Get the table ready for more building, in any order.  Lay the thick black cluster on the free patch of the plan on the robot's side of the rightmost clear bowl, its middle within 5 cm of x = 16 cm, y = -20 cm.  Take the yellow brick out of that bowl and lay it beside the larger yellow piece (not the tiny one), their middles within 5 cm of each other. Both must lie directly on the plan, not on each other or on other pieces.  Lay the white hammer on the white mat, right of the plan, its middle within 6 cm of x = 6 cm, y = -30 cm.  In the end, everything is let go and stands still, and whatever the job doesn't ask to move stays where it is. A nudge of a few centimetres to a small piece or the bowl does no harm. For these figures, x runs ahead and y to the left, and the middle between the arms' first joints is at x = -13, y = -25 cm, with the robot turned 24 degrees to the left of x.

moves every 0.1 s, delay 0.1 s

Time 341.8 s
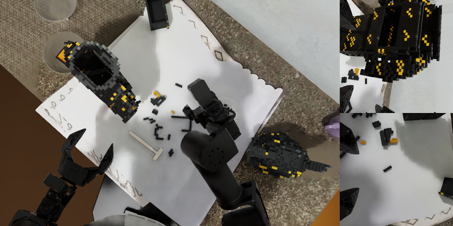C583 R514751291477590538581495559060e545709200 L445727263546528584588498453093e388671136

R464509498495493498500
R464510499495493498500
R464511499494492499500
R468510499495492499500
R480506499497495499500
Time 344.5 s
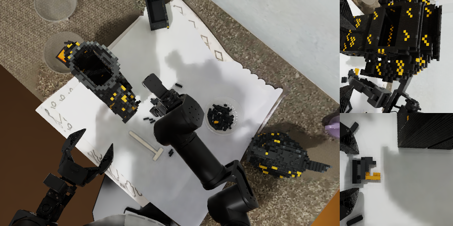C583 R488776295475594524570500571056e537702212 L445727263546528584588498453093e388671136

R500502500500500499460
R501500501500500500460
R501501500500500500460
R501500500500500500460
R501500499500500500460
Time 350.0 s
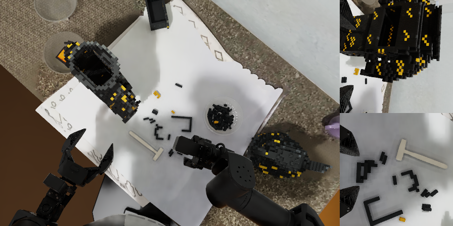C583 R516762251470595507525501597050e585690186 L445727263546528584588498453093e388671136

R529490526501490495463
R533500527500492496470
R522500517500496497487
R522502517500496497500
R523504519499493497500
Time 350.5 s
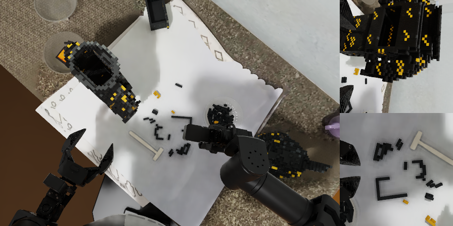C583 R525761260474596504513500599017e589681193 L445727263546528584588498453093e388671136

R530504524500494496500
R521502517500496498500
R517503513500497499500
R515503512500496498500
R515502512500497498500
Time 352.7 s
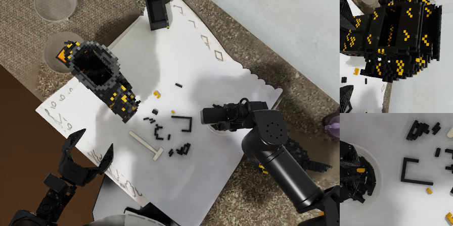C583 R541770274480598499493500600017e586679200 L445727263546528584588498453093e388671136

R497513499
R497510499
R499505499500500500483
R500503498500500500483
R500503496499500500488
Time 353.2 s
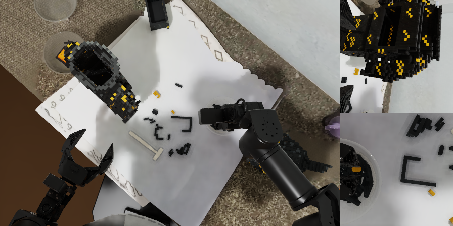C583 R540772275480598499493499600005e585681200 L445727263546528584588498453093e388671136

R500504496499500500495
R500504496499500500495
R501504496499500500495
R501502496
R501500496
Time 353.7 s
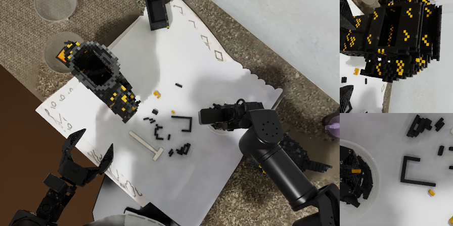C583 R540772275479598499493499600005e585681200 L445727263546528584588498453093e388671136

R503492497
R504485498
R506473501
R507466502
R505476503
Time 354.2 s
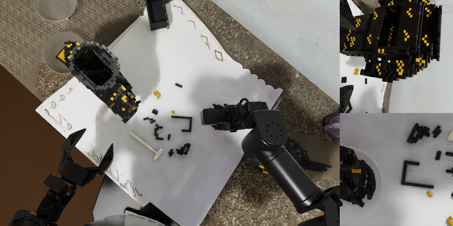C583 R543762274480598498493500600005e587678199 L445727263546528584588498453093e388671136

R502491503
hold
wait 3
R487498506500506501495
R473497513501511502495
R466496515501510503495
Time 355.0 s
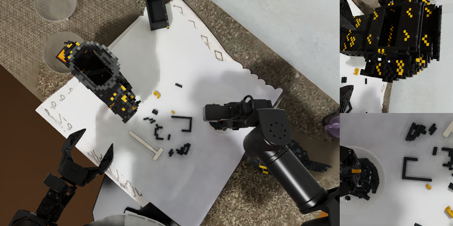C583 R539761277479598501501500600005e586678201 L445727263546528584588498453093e388671136

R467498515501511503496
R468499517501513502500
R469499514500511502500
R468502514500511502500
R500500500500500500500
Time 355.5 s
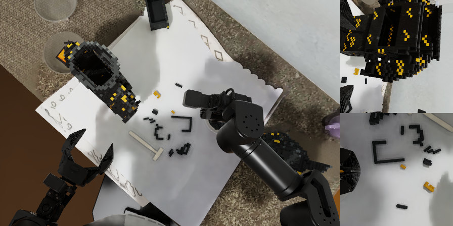C583 R524760284477597506523499597000e578682208 L445727263546528584588498453093e388671136

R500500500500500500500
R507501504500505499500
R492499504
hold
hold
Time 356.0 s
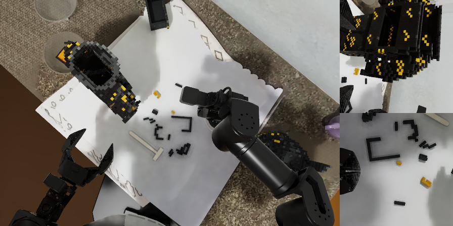C583 R525761284476597507524499597001e578684207 L445727263546528584588498453093e388671136

hold
R511502497500506501521
R522503493501513502521
R527504491501514503518
R520503492501511503508
R516502494500510502500
R508501496500505501500
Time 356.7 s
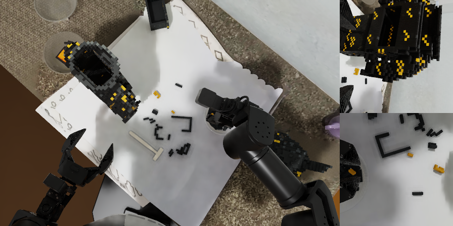C583 R535762281475596513543499590020e581686200 L445727263546528584588498453093e388671136

R507501497500504501500
R507501497501504501500
R509501497501505501500
R507501497500504501500
R506500498500504501500
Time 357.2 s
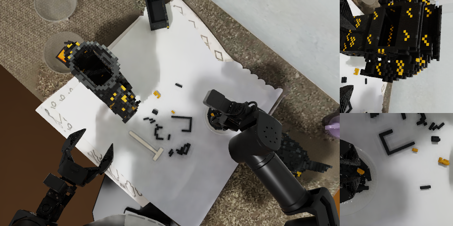C583 R539763280474595515549499587020e583687197 L445727263546528584588498453093e388671136

R506500498500504501500
R507501498500504501500
R504501498
hold
hold
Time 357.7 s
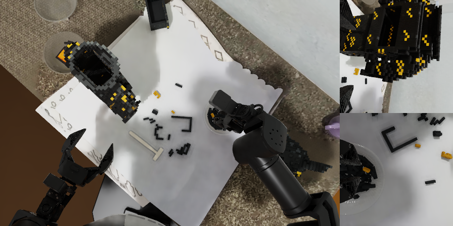C583 R541763279474595516553500585020e583689195 L445727263546528584588498453093e388671136

hold
hold
R499503501499508501500
R497507502498516502500
R493509501497519504500
R492509501497520504500
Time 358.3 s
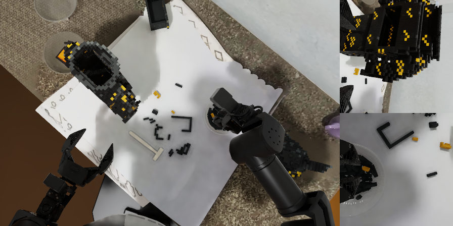C583 R541765280475595519568503574020e579692195 L445727263546528584588498453093e388671136

R494509502498520504500
R492509502498519504500
R495510501498511503500
R495508502499503502500
R499507502
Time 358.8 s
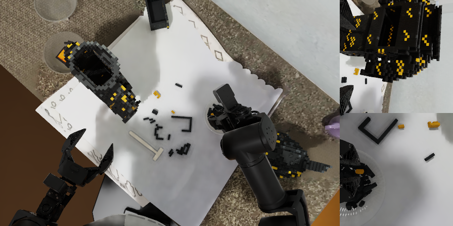C583 R539770281476595521583509555020e570700196 L445727263546528584588498453093e388671136

R498506502
R498507502
R498507502
R498504501
R499502500
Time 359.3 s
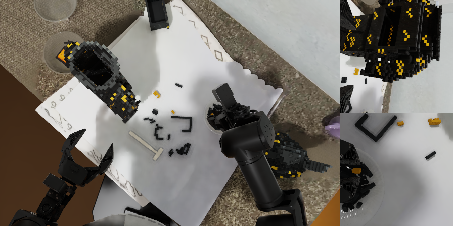C583 R538772281476595521583509555020e569701196 L445727263546528584588498453093e388671136

hold
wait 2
R499502500501500499500
R499502500500500499479
R498501499500500500479
R499501499500500500486
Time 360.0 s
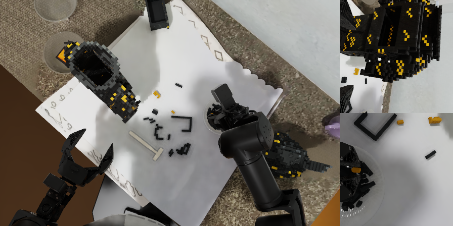C583 R538773282477595522583508555006e568701196 L445727263546528584588498453093e388671136

R499501499500500500494
R500501499500500500494
R500500499500500500494
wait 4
R502494498
R504487497
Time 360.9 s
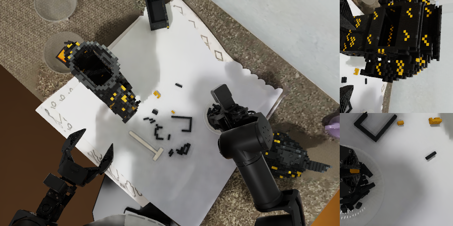C583 R538772281477595522583508555006e570700195 L445727263546528584588498453093e388671136

R506472496
R509461495
R507473499
R506489503
R500497501
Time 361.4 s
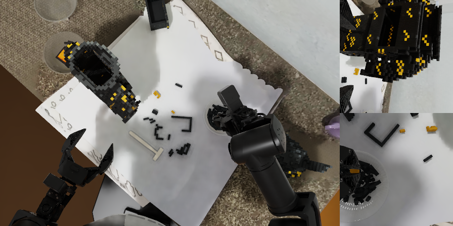C583 R540762278476595522583508555006e576696195 L445727263546528584588498453093e388671136

R502498502e495505499
R501499501e492509497
Re492509497
R498499501e493508498
R499499501e493507498
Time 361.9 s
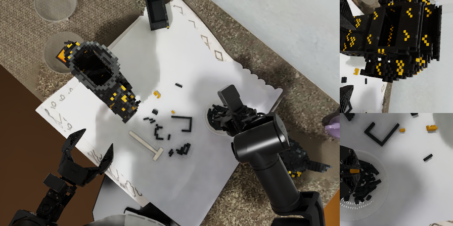C583 R541762279477595522583508555006e576694197 L445727263546528584588498453093e388671136

Re494507498
Re494507498
Re494507498
R486498507500497499495
R473496513500495499495
R465495516501493499495
R479497511501495499495
R478500510501495499495
R474502513501494498495
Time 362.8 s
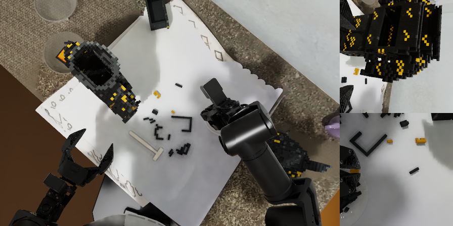C583 R527760285476595521577506563006e571692206 L445727263546528584588498453093e388671136

R465502515501492499495
R479502510500495499495
R481505510500496499495
R475509513501495498495
R466511514501493498495
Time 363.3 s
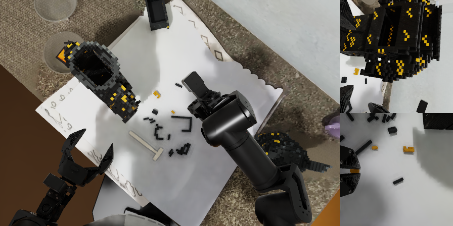C583 R512763292475595520571503571005e563690214 L445727263546528584588498453093e388671136

R479508508500495499495e489492514
R481509509500496499495e490491513
R480512514501495498495
R472514512501494499495
R482511507500496498495
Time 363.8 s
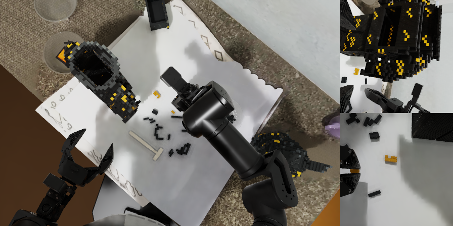C583 R500768297475595519564502577005e555688220 L445727263546528584588498453093e388671136

R490513505500498498495
R492514505501498499495
R494516502
R495514501499499500495e495497504
R496511501e496495505
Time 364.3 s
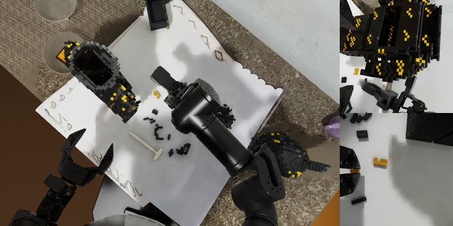C583 R496774298474595518562501578005e550688223 L445727263546528584588498453093e388671136

R500508503500499499495
R499507502
R498507501
R497507501500499499495
R497507500
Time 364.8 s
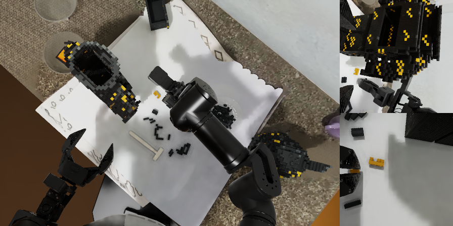C583 R495777300475595518561501579005e548687224 L445727263546528584588498453093e388671136

R499505499500499500515
R501502500500500500515
R502502499500500499513
R501501499500500499506
R501501500
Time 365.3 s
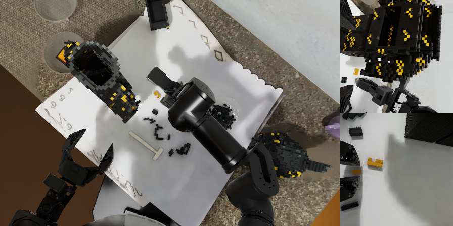C583 R494778300475595518560500580018e547687224 L445727263546528584588498453093e388671136

hold
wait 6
R501486499
R502472498
R504474487501500501515
R505486473502500502515
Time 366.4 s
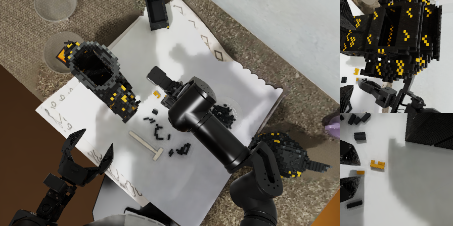C583 R496770296476595519560499580025e552688221 L445727263546528584588498453093e388671136

R505496463501500502512
R499496463500500502505
R495495464501500502500
R493496464
R489500464500500503500e510514479
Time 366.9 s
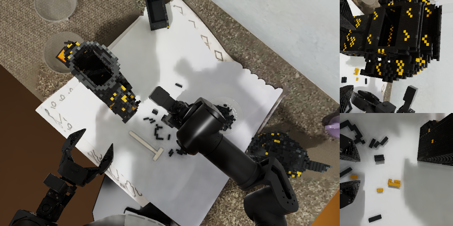C583 R496768280475595521561499580033e559694212 L445727263546528584588498453093e388671136

R484501466501500504500e506514479
R485501468
R482502467501500502500
R478502468501500503500
R479503469500500503500
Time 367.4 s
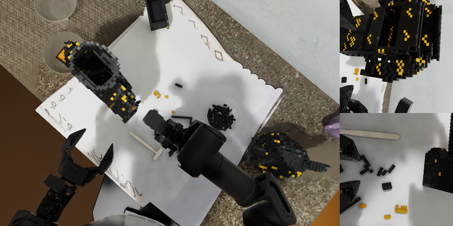C583 R488769264471593523561499579033e560702203 L445727263546528584588498453093e388671136

R487501480
R491501485501500501500
R492501487
R490502483500500502500
R493501487
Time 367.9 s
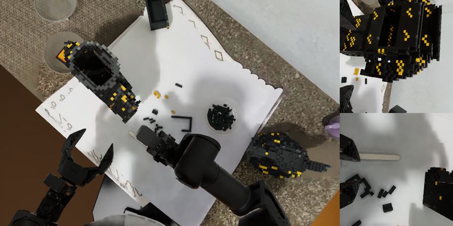C583 R482769256469592525561500579033e559706197 L445727263546528584588498453093e388671136

R495501489
R496501492e504498501
R495500493e506496503
R499502494
R498502493
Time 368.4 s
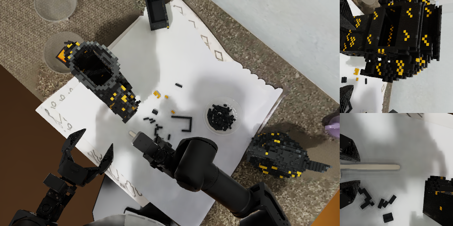C583 R480770252468592525561500579033e559706196 L445727263546528584588498453093e388671136

R497501493
R497500495e507496501
R498499499e508494503
R504501501
R502501500
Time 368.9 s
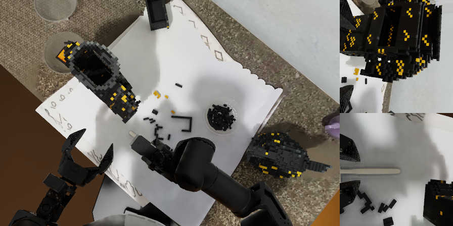C583 R479770251468592524561500579033e560706197 L445727263546528584588498453093e388671136

hold
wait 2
R498507501500500501500
R495514502
R497519502
R496518503e504492510
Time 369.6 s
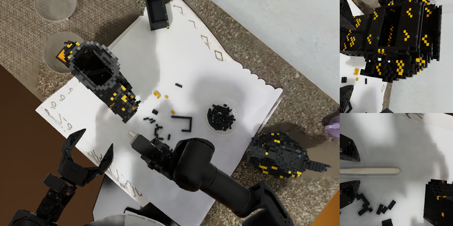C583 R476775252467591525561501579033e561705198 L445727263546528584588498453093e388671136

R497513503e505491511
R501509502
R501505501500500499466
R500502500501500500466
R499500500501500500475
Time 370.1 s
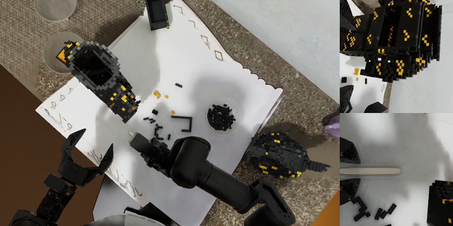C583 R476778253467591525561500579011e562703200 L445727263546528584588498453093e388671136

R500500499500500500490
R500500499499500500490
R500500499499500500490
R500494500
R500488500
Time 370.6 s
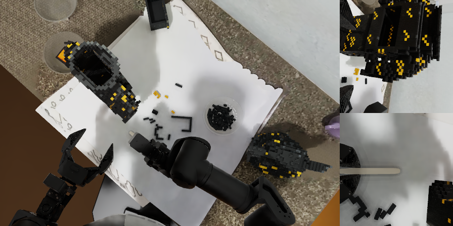C583 R476778252468592524561500579011e562702201 L445727263546528584588498453093e388671136

R499480501e505493507
R498477501e506490510
R501486503
R501495502
hold
